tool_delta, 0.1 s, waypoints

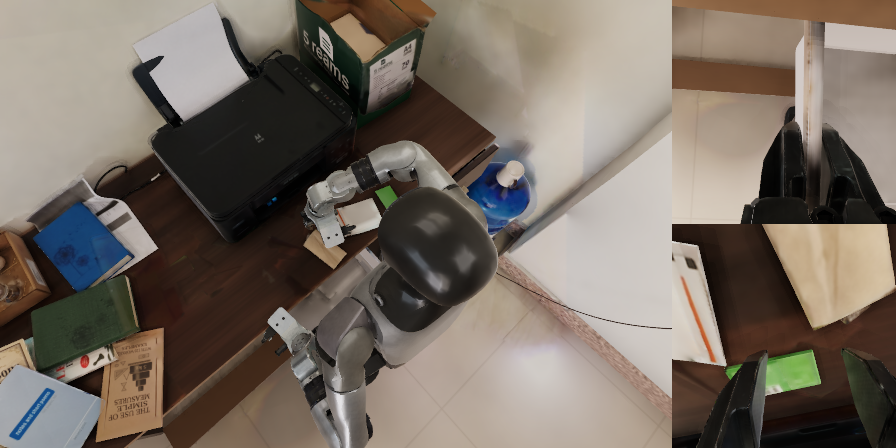R -43 858 401, -8 99 13, -90 -2 -43, 43. L -102 961 144, -26 89 37, 72 -8 69, 6. Camera 896, 0 91 42, 100 0 0

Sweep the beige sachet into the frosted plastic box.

R495508497499493496499 L497516500497500499494
